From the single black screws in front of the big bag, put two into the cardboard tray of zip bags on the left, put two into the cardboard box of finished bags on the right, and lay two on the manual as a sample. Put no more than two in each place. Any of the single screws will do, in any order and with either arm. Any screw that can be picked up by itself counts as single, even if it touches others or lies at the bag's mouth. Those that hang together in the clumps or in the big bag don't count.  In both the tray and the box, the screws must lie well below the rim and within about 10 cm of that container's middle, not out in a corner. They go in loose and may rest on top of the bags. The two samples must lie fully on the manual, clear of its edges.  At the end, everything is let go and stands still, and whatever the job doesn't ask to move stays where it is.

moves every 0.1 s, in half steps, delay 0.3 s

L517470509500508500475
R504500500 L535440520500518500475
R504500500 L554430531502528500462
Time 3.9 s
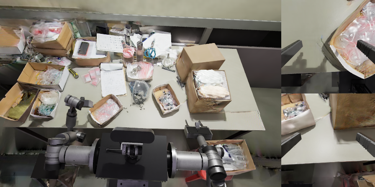C562 R603792350505561579600499494092e608771224 L404793378503596528600499495092e393775322

R504500502 L566430537502538500472
R504500502 L570430540502540500460
L570432540504538500471e509436562
L572434540504540498482e505434556
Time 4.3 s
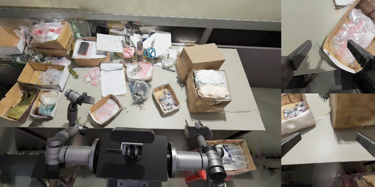C562 R603792350505561579600499494092e608771224 L412782383507596527598498480055e396768332

L570436540502540500494
L541464524500522500500
L512490505
hold
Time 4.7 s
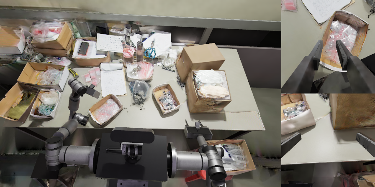C562 R603792350505561579600499494092e608771224 L426768391515596525588498453022e399756344

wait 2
L510502501e502500500
L530512506498508500500e512502499
L559524513496516498500e524502499
L587538515494520496500e534504498
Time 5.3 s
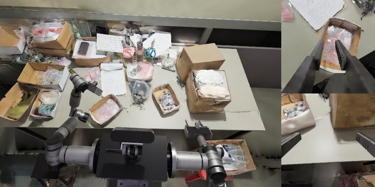C562 R603792350505561579600499494092e608771224 L430765394517596524585498447020e402751347

L607552514494524496500e542504498
L625562509494528498500e550504495
L636572503494530498500e558500495
L642580497494532498500e562498493
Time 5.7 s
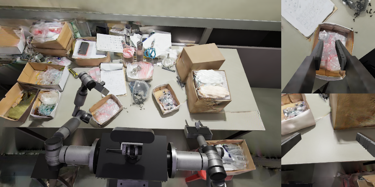C562 R603792350505561579600499494092e608771224 L445772397521596518578495437020e407751347

L642586489496534500500e566496491
L637588481500532500500e565494489
L629588475502532502500e563494487
L617584470504532502500e563490485
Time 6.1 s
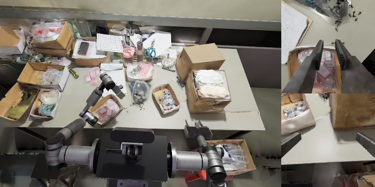C562 R603792350505561579600499494092e608771224 L475788397525596508561491421020e419752346

L602576469506528502500e557490483
L585570472506526504500e551488485
L571558476506524504500e545486486
L555544479506518502500e535490488
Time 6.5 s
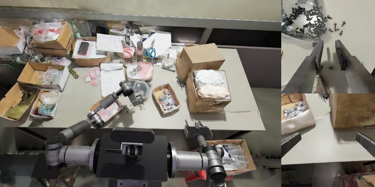C562 R603792350505561579600499494092e608771224 L501808392525597504540493409020e432750343

L537530484506512502500e523496489
L520516493504508502500e514498493
L508506498e504500498
hold
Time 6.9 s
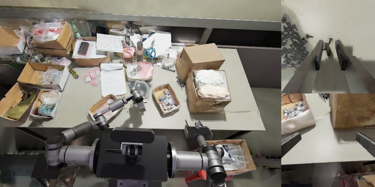C562 R603792350505561579600499494092e608771224 L515820387524597505526499403020e441748340

hold
hold
hold
L500502500
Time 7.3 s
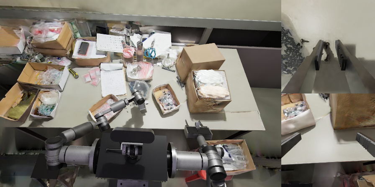C562 R603792350505561579600499494092e608771224 L516821386523597505524500403020e443748339

hold
L500504500
L500506500
L498506500
L498506500
L498504500
L498504500502500498500
L498506500
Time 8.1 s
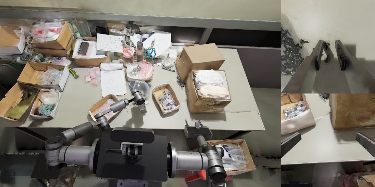C562 R603792350505561579600499494092e608771224 L516822386523597505523500403020e443748339

L498506500
L500504500
L500504500
L500506500
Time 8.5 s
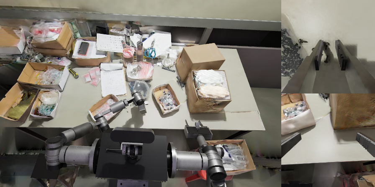C562 R603792350505561579600499494092e608771224 L516823386524597506523500403020e442749339

L500506500
L500506500
L500506500
L500504500
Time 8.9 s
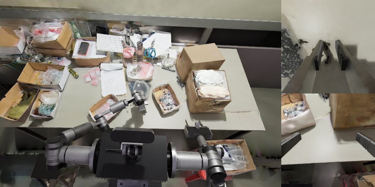C562 R603792350505561579600499494092e608771224 L516824386524597506523500403020e442749338

L500504500
L500504500
L500506500
L500506500
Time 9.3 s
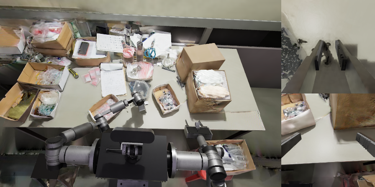C562 R603792350505561579600499494092e608771224 L516825386524597506524500403020e442750338

L500500500
L500500500
L498500500
L498498498
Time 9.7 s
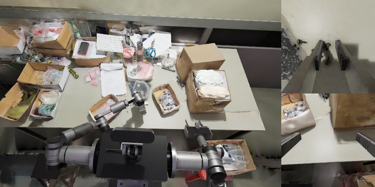C562 R603792350505561579600499494092e608771224 L516825387524597506522501403020e442749338

hold
hold
hold
hold
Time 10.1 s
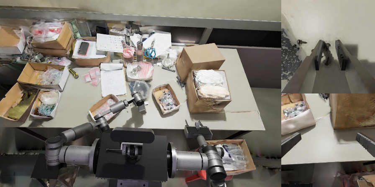C562 R603792350505561579600499494092e608771224 L516825386524597506523501403020e442750338

L500500500500500500479
L500500500500500500479
L500500500500500500490
L500500500500500500494
L489478511502498500494
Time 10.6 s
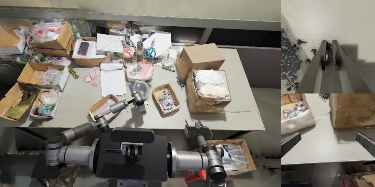C562 R603792350505561579600499494092e608771224 L516825386524597506523501403008e442750338

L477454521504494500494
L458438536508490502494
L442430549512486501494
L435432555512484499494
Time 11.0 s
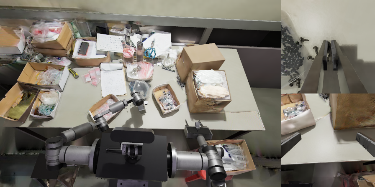C562 R603792350505561579600499494092e608771224 L515822387524597507524501403006e440750339

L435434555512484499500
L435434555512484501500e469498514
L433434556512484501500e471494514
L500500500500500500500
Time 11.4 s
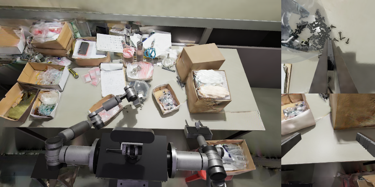C562 R603792350505561579600499494092e608771224 L503807398523596518534509407000e432751343

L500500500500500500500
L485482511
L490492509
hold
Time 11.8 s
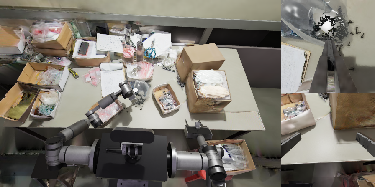C562 R603792350505561579600499494092e608771224 L495800404521595524541514410000e428750345

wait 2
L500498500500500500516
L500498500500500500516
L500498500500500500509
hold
